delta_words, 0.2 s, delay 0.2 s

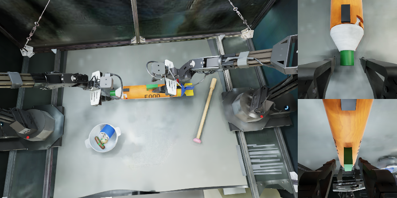R 13 744 310, -69 73 -4, 5 -1 -100, 43. L -189 803 298, 56 83 6, 4 4 -100, 45. Camera 835, -1 95 32, 100 1 0

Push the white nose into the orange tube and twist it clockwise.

R right 6 up 4 tipaway 0 open 1 L left 4 up 5 tipaway 0 open 1
